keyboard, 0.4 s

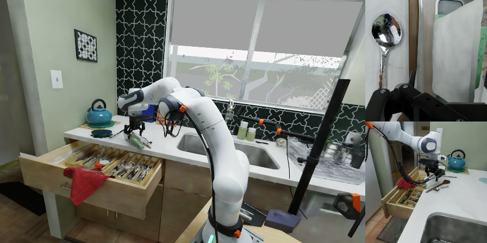R -294 433 964, 2 100 0, -67 1 -74, 89. Camera 484, 3 27 96, 99 -11 0

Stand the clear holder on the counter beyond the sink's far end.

-
